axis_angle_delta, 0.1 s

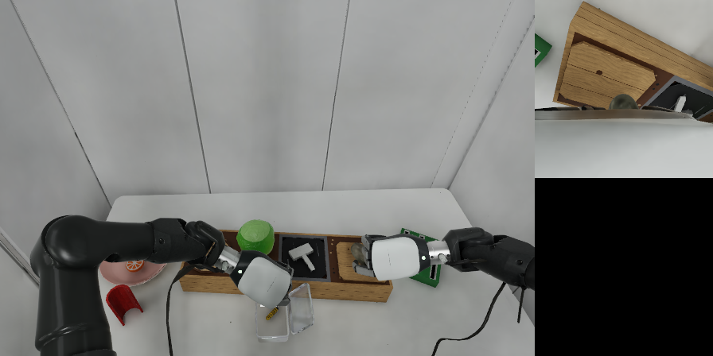R 455 -204 154, 43 17 -88, -37 93 0, 35, tips -60 124 174, -54 182 166, -41 122 106, -58 127 97, -85 124 93. L 405 13 129, 51 -31 -80, -66 -74 -13, 31, tips -5 127 186, -6 178 180, 5 124 115, 24 129 113, 45 130 116. Camera 13 36 834, 74 -1 -68, -2 -100 -1

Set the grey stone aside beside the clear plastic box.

right position: -2.9 1.5 -0.8; rotation: 0.08 0.02 1.00 5.0; gripper: 0.0; thumb: 0.0 0.0 0.0; index: 0.0 0.0 0.0
left position: 0.6 -0.6 2.4; rotation: -0.03 0.27 0.96 5.7; gripper: 3.8; thumb: 0.0 0.0 0.0; index: 0.0 0.0 0.0
